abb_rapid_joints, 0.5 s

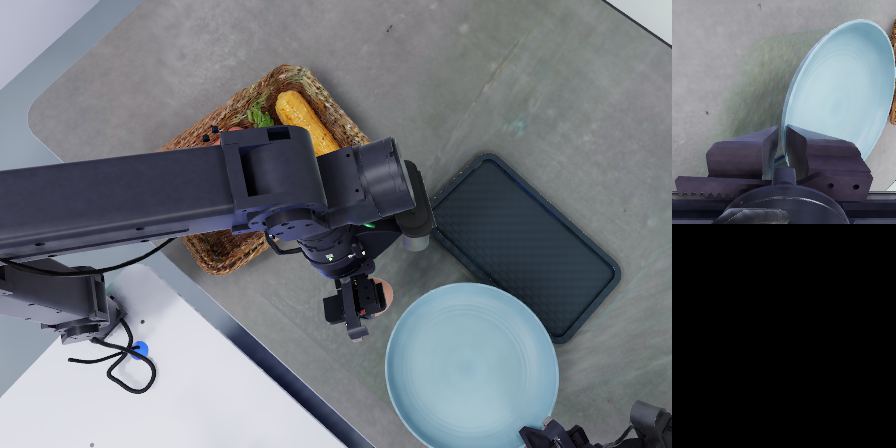R joints 1 81 55 -57 -30 11, 245 -209 120, 7 56 -83, 13 81 56, 5. L joints -37 92 81 -61 25 0, 240 34 176, -6 -49 -87, 62 66 -41, 44. Camera 165 15 781, 19 15 -97, 65 -76 0
T_ROB_R: MoveAbsJ [0.5,81.1,54.7,-57.4,-30.2,11.4], vmax, fine, tool0;
T_ROB_R: g_MoveTo 5.1;
T_ROB_L: MoveAbsJ [-36.8,91.9,80.9,-61.4,24.8,-0.1], vmax, fine, tool0;
T_ROB_L: g_MoveTo 44.1;

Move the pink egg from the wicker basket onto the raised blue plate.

T_ROB_R: g_MoveTo 0.0;
T_ROB_L: MoveAbsJ [-44.8,104.2,95.0,-61.7,21.6,-5.2], vmax, fine, tool0;
T_ROB_L: g_MoveTo 0.0;
